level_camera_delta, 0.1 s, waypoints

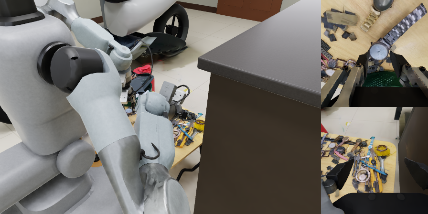R 100 595 829, 43 58 70, 84 2 -54, 92. L -161 701 1006, 2 99 15, -100 1 8, 40. Camera 752, 0 56 83, 100 0 0

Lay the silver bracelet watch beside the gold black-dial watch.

L485512484499501501460
